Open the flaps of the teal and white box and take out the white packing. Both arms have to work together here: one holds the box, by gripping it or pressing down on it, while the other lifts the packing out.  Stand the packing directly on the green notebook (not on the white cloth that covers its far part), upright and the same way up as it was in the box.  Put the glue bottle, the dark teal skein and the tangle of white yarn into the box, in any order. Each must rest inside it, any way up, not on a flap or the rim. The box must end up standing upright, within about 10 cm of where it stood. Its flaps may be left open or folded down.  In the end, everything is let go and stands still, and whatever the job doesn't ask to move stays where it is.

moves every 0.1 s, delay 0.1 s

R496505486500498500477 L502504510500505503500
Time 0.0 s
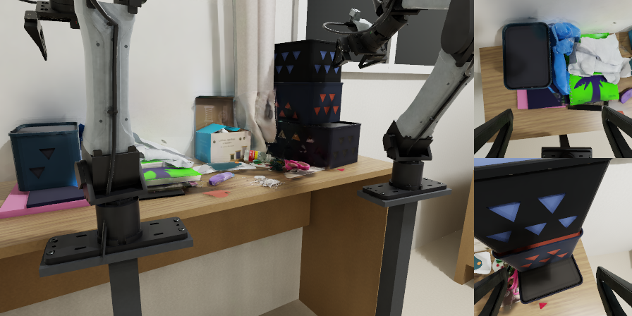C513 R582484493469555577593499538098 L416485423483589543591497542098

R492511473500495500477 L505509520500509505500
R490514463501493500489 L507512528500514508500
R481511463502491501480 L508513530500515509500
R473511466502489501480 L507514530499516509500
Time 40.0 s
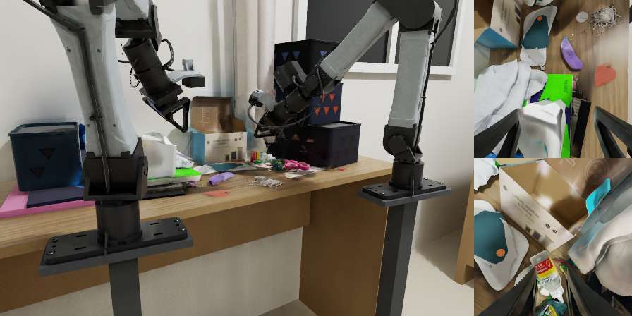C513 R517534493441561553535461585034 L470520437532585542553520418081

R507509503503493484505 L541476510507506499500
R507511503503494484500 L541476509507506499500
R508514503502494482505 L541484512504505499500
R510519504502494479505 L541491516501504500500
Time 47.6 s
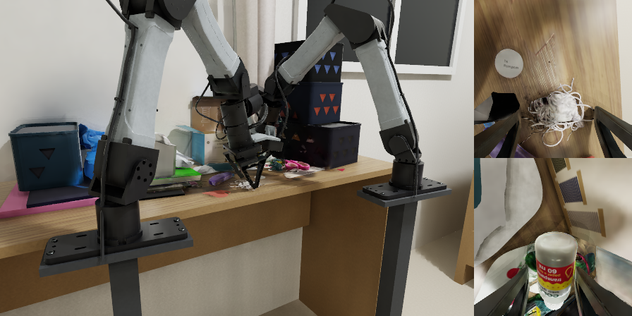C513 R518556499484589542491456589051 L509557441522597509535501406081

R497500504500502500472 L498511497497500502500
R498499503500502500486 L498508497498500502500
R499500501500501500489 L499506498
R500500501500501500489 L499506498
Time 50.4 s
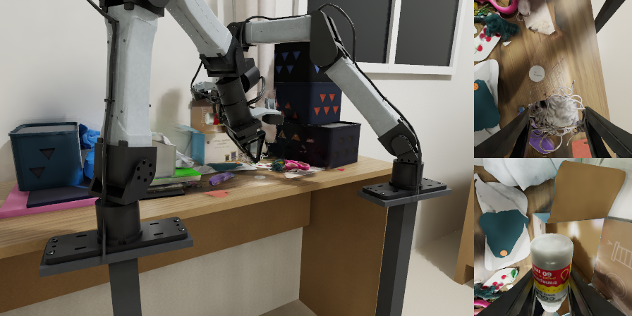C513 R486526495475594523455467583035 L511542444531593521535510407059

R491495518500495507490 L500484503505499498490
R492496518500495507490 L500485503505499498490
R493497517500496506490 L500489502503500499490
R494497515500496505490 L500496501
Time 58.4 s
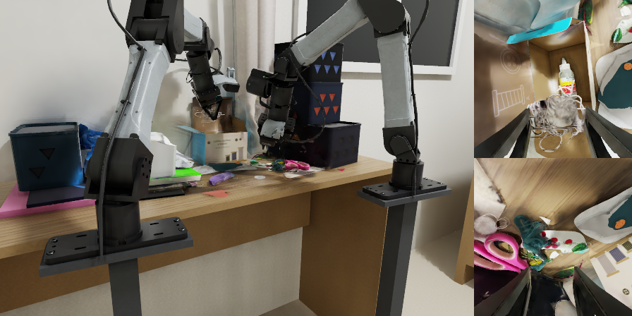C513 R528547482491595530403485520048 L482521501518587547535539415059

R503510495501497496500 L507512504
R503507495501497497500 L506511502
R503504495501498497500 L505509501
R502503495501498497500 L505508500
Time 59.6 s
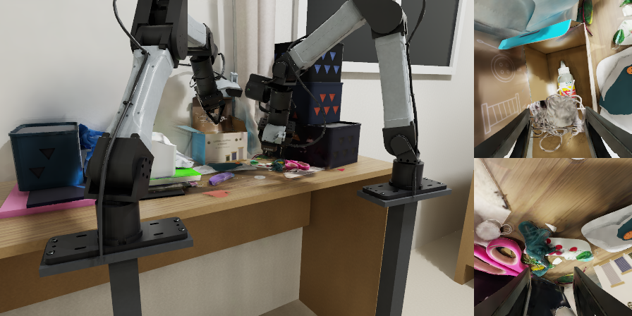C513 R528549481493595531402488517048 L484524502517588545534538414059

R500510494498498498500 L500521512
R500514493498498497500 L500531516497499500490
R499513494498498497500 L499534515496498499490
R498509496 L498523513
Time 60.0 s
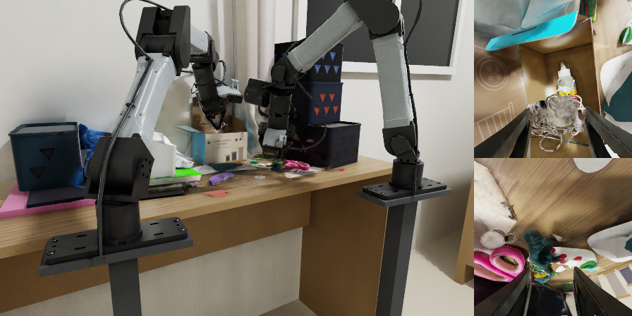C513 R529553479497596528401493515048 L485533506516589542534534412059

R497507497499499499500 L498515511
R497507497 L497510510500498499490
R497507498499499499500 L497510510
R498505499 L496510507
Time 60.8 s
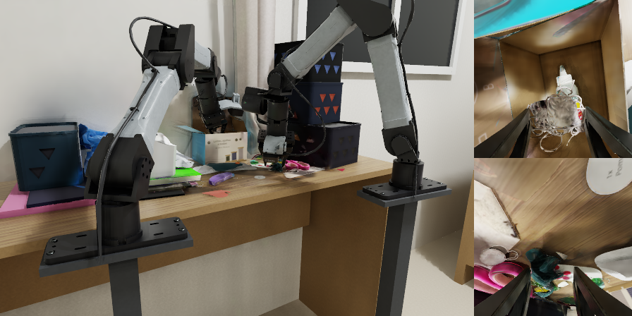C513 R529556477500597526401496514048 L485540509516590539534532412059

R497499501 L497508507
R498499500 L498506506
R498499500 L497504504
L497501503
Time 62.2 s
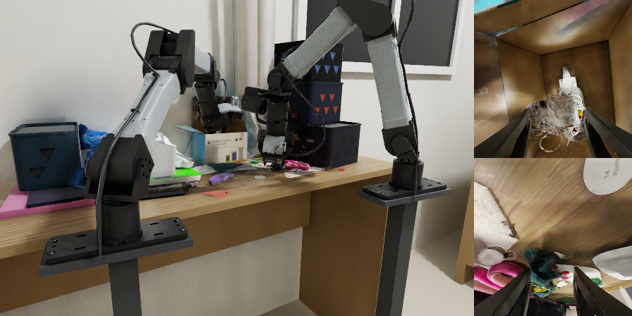C513 R529556477499596526401495513048 L485543511517590540536532412059

hold
R500503500500500500500 L500500500499500501514
R501507499499500498500 L500500500499500501509
R503510498498500497500 L500500499499500501505
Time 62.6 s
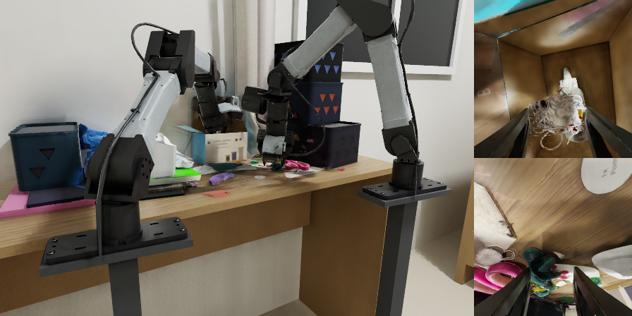C513 R528557477499596527401495513048 L485542512517590541536533412069

R505513497497500496500 L500503497
R504509498498500497500 L499493492499500501500
R503505499 L499482487500500500500
R503505499 L498471479
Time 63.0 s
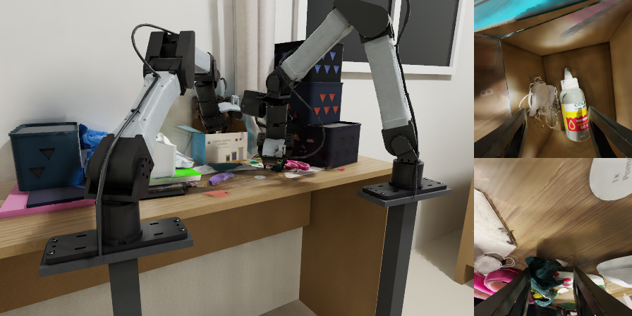C513 R529559477501597526401497513048 L485543510517591539536531412067

R503505499 L498455474503500500500
R503505499 L499452478505500500500
R503505499499500498464 L498449477506500499500
R503504499499500498464 L497451474506500499500
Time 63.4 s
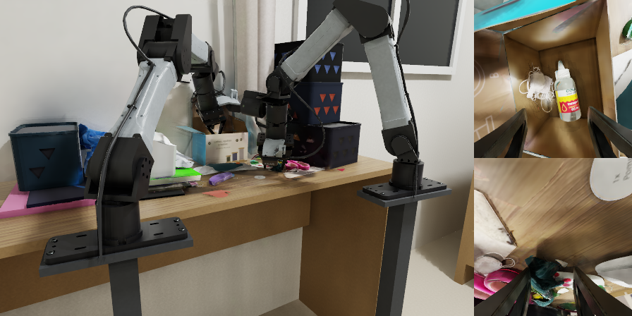C513 R529559477501597526401498513031 L484534503517591539536531412067

R502504499499500499482 L496454471505500500500
R505508496497500498487 L493454469507500499500
R507510494497500498493 L490455467507499499500
R507509494497500498500 L487457465507499499500
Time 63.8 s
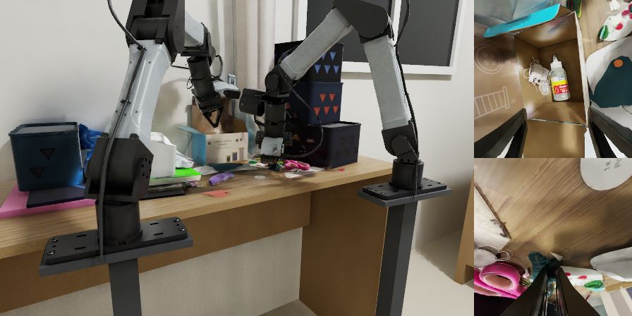C513 R528558478500596528401497513012 L482523494517589542536534413067

R507509494497500498500 L489467476506499500500
R504500496498500500500 L485472476505492497500
R502493497500500502500 L481477473504486495500
R499480499502500506500 L475477467503480492500
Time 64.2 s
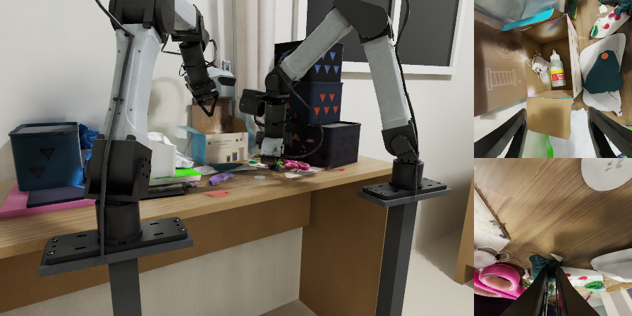C513 R528558478500596528401496513012 L478517486517588545542535416067

R496467501504500510500 L472472466504477492500
R494466503504500510500 L478476475504481494500
R490454506507500513500 L479481474504481494500
R489447507509500515500 L478486471503480494500
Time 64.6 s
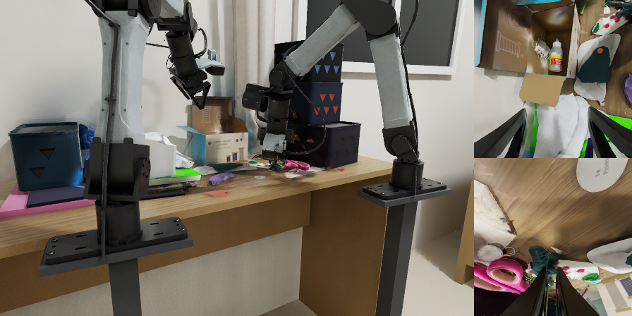C513 R527553477495596529401491513012 L471510478515585551560533427067

R491451507509501514500 L479489473502483495500
R486451502505503514500 L480486475504483495500
R479454496501504514500 L481488475504483495500
R471449494499505517500 L480491471503482494500
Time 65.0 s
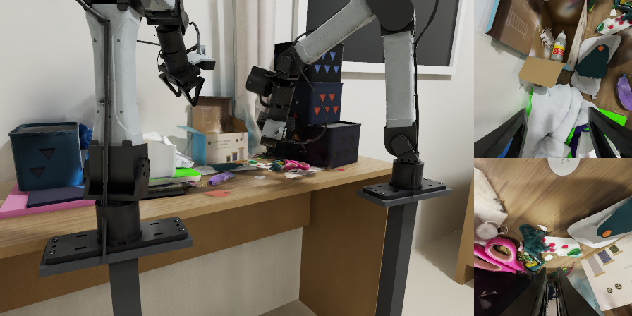C513 R526544477487594531402483514012 L466508470512584553573529438067

R463441493499507521500 L479491471504481494500
R464437492498508522500 L479492470504481494500
R466438491498508521500 L481494471504482494500
R466446499496512520500 L480497467504479493500
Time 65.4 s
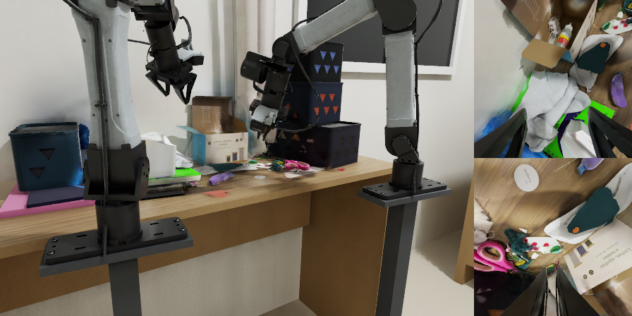C513 R516533474477593528407470520012 L460506461509582557584524452067

R464452506494517518500 L478500463504477492500
R463460512492521517500 L477503459505475491500
R462471514490522515500 L477503459505474491500
R465476514489523514500 L483503472504481494500
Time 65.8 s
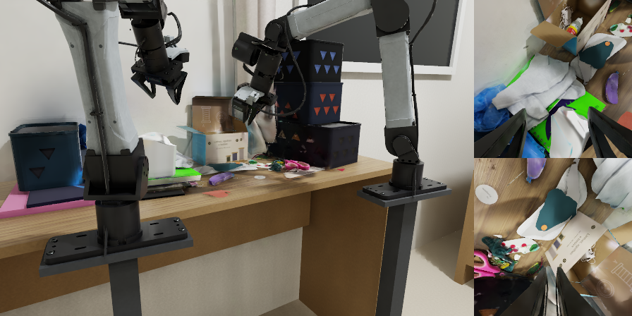C513 R505525476469592526416461537012 L455507449504579561595516472067

R465474516489524514500 L489501485503488497500
R466473516489524515500 L493503494501493499500
R467474517489524515500 L494503495500496501500
R467476521490524514500 L494502495501497502500
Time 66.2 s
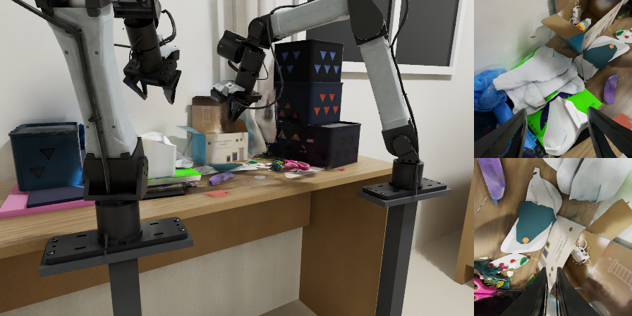C513 R494522480466591522429460558012 L453507446503578562597512481067

R468478525491522512500 L495502496501497502500
R476480521494517510500 L496501496
R482480521496514509500 L497499498
R485478520498512508500 L499499499
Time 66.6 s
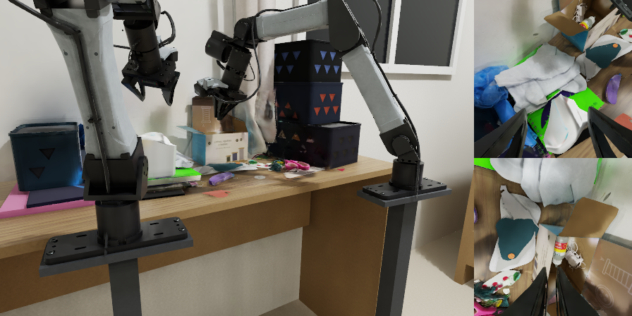C513 R486522485464591520442462572012 L452508445500578563598514483067

R485477522500510508500
R488479520500509507500
R491481518500507506500
R493481516501506506500
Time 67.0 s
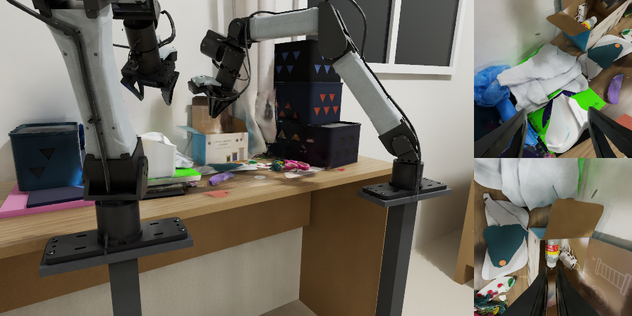C513 R482521489463591521448462577012 L452508445499578563598514484067

R494481515501506506500
R494481514501506505500
R494481514501506505500
R494481514502505505500
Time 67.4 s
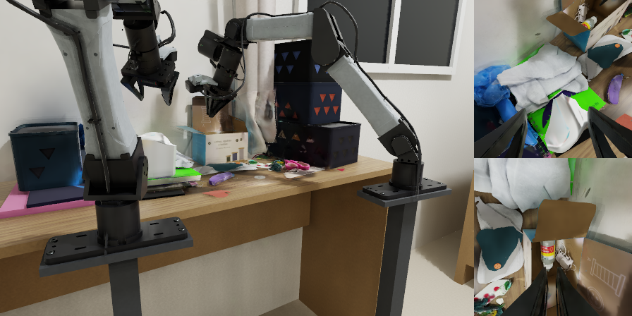C513 R479521492463590521451462578012 L452508445499578563598514484067

R497482512502505505500
R499481511502504505500
R500481510502504505500
R501482509502503504500
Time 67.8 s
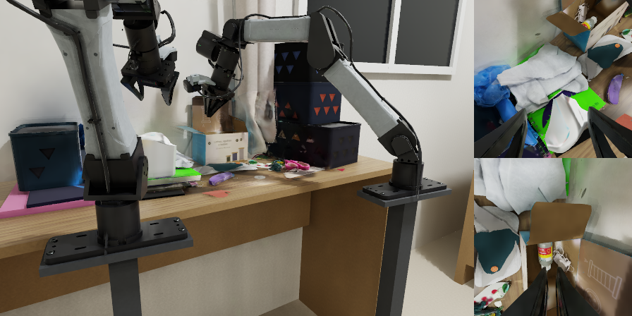C513 R478520493463590521452462579012 L452508445499578563598514484067

R501483508502503504500
R500483508502503504500
R500485507502503504500
R501488505502502503500
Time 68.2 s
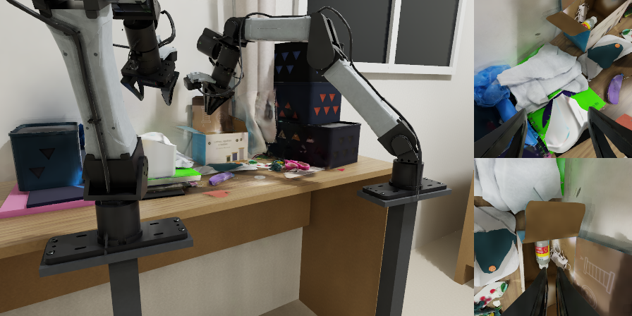C513 R478518494461589523455460580012 L452508445499578563598514484067

R501494502
R501494501
R501494500
R501494500
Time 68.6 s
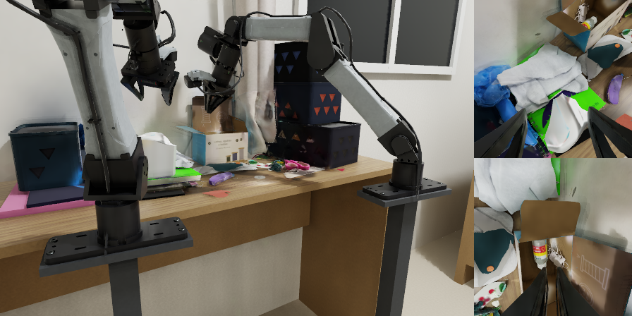C513 R478518495460589523456459580012 L452508445499578563598514484067

R502495500
R502495500
R502495499
R501495500
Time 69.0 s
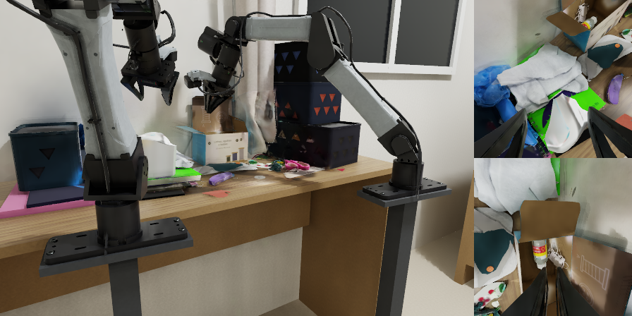C513 R478518495460589523456459580012 L452508445499578563598514484067

R501496500
hold
hold
hold
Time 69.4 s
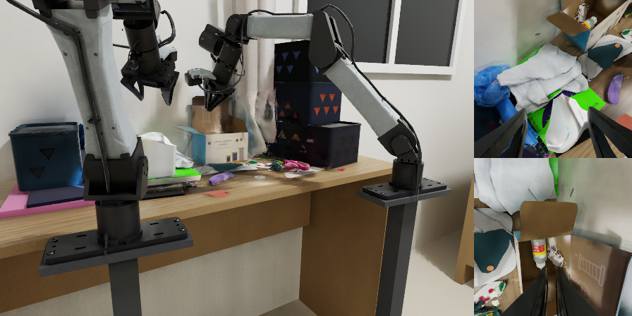C513 R479516495460588524456459580012 L452508445499578563598514484067

hold
R514497497502498499509
R528492494503496498509
R533488493504496498505
R533492495508491495506
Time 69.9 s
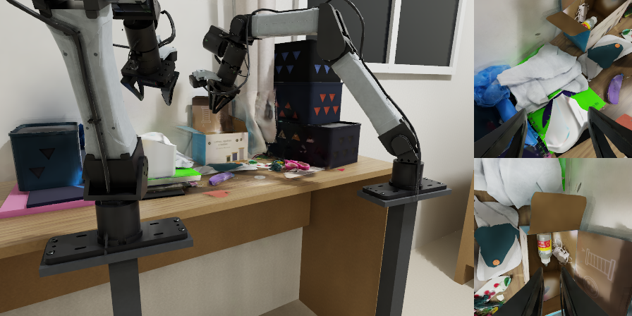C513 R485515493460589524455458579021 L452508445499578563598514484067

R533505494511486489505
R536519491511482484507
R538524492512481482505
R526516495509485487500
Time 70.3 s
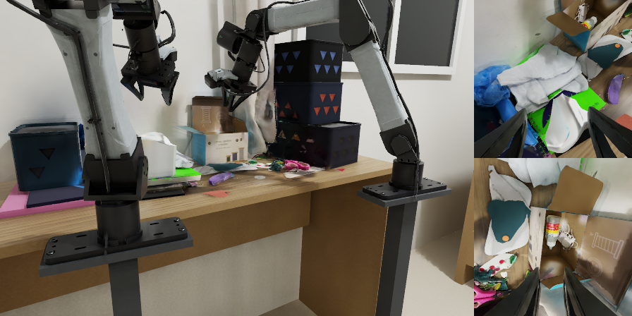C513 R497518489467590528440457568030 L452508445499578563598514484067

R526512495509485487506
R529514493509484487506
R527514493507486488500
R528515493507485487505
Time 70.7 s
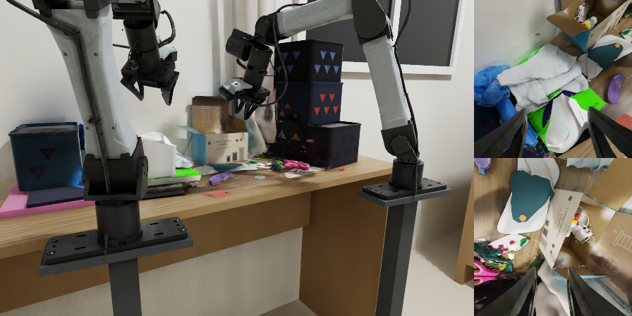C513 R507522486474592530427461556035 L452508445499578563598514484067

R530517492508484487505
R529517492507485487500
R530517492507484486505
R531519491507483485505
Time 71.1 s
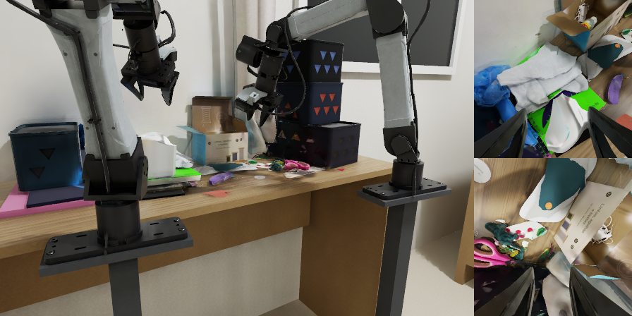C513 R516526483479592533416465543042 L452508445499578563598514484067

R526518492506485486500
R517526495503487487500
R509532497501488489500
R508536496499489489500
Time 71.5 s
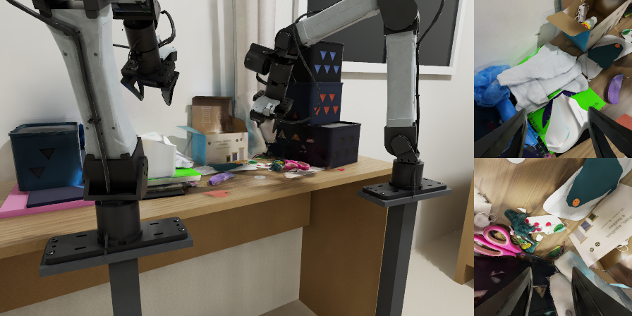C513 R523532481484592535409473531045 L452508445499578563598514484067

R506536496498491489500
R503534496498492490500
R503534496497493490500
R504531496497494490500
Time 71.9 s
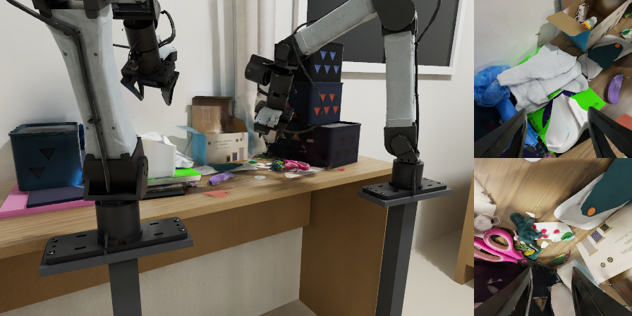C513 R525539481487593534406477525045 L452508445499578563598514484067

R503527497497495491500
R502525497498495492500
R502525497498496492500
R503525496498496492500
